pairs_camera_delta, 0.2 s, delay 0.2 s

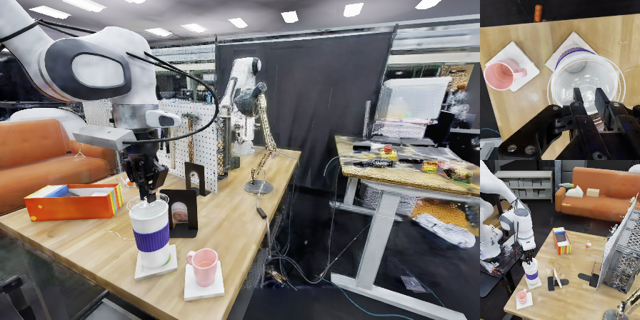R -225 88 479, -3 95 30, -88 -17 45, 22. Camera 444, 3 -95 -31

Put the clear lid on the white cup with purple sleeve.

position x=-1 y=+5 z=+2 rotation rx=+0.0 ry=+0.0 rz=-0.1 grip=+18
